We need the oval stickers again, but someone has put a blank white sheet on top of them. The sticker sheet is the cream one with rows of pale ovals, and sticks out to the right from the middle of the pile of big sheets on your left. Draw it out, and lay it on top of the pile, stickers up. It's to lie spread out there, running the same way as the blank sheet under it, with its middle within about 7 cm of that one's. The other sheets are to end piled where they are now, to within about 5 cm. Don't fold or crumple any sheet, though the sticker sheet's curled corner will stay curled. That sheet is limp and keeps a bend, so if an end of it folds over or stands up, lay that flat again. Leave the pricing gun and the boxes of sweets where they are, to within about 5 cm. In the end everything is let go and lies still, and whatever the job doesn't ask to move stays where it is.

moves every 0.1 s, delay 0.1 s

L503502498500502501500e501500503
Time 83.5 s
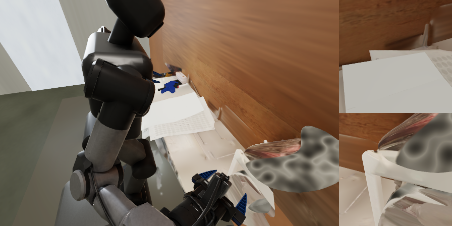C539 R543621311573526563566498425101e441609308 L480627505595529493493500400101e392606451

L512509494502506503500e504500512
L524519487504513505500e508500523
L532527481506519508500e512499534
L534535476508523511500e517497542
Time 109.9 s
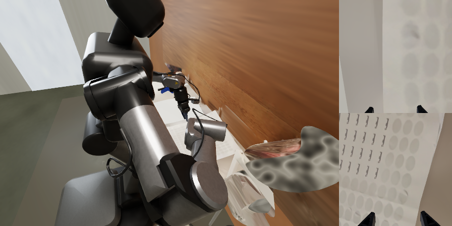C539 R531656369512591541548531418038e502574281 L524680452524595481530474408036e447603485

L500504499e502496504
L500504499e502495505
L500504501
L500504501
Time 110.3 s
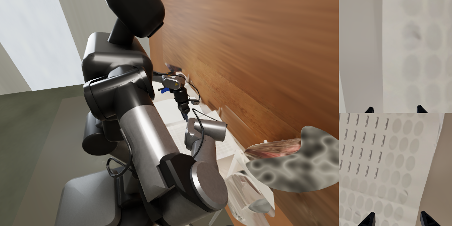C539 R531656369512591541548531418038e502574281 L524681451524595481530474408036e447603485

L501504500
L501504499
L500504499
L500504500
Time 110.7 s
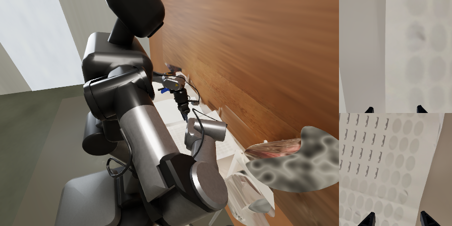C539 R531656369512591541548531418038e502574281 L524683452524595481530474408036e447603485

L500505499
L499504499
L499504499
L499504499
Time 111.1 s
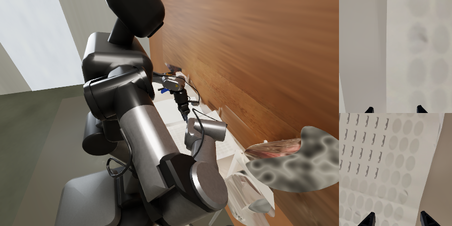C539 R531656369512591541548531418038e502574281 L524684452524595481530474408036e448603485

L499505499
L499504499
L499505500
L499505499
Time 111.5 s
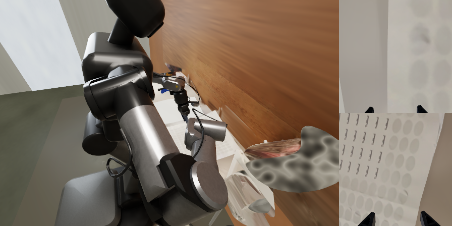C539 R531656369512591541548531418038e502574281 L524685452524595481530474408036e448603484

L499506499
L499504499
L500500500
hold
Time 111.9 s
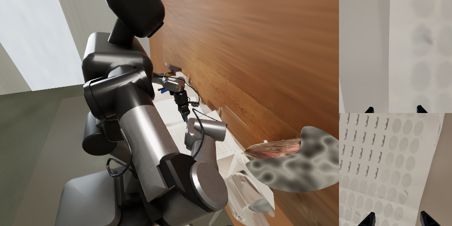C539 R531656369512591541548531418038e502574281 L524685452524595481530474408036e448604484

L499500500
hold
L499501500500500500465
L499502500500500500465
L499502500500500500479
L499502500500500500492
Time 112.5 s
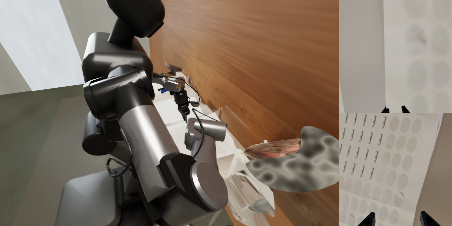C539 R531656369512591541548531418038e502574281 L524686452524595481530474408009e448604484

L499502500500500500492
L499501500500500500492
L497478505
L496454510
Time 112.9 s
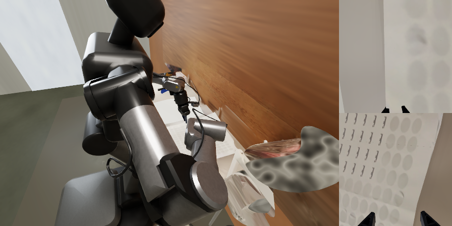C539 R531656369512591541548531418038e502574281 L523683452523595481530474408009e447602486

L495448525
L492454535
L491474531e490472524
L495490519e495479516
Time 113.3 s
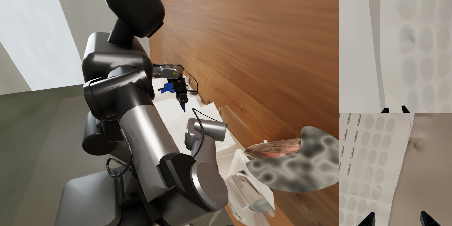C539 R531656369512591541548531418038e502574281 L520666463524595481530474408009e443594494

L496496513
L497495513
L496496515
L496497515
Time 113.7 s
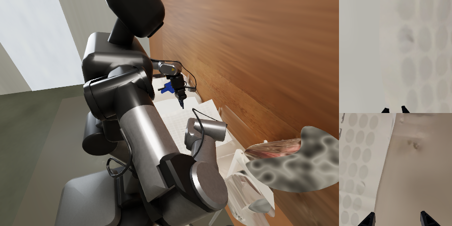C539 R531656369512591541548531418038e502574281 L518665468524595481529474408009e440588499

L496497515
L497497513e497488507
L497498514e497488507
L496498515
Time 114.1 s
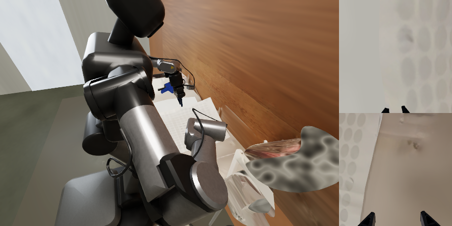C539 R531656369512591541548531418038e502574281 L516664474524595481529474408009e438585501

L496498514
L496499515
L496499515
L496499515
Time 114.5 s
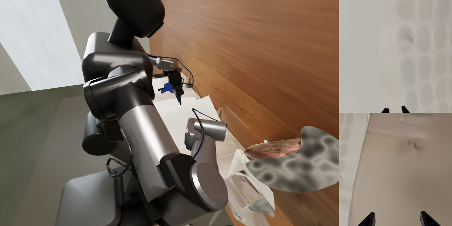C539 R531656369512591541548531418038e502574281 L514664479524595481529474408009e436582502

L496499515
L496498513
L496499513
L496500514
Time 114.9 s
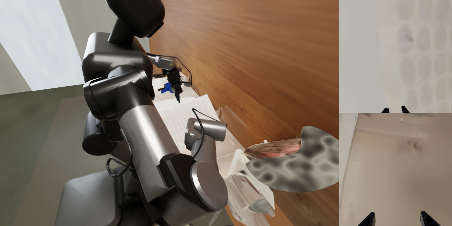C539 R531656369512591541548531418038e502574281 L512664484524595481529474408009e434581503

L496501516
L496500515
L496500515500500500492
L496500515
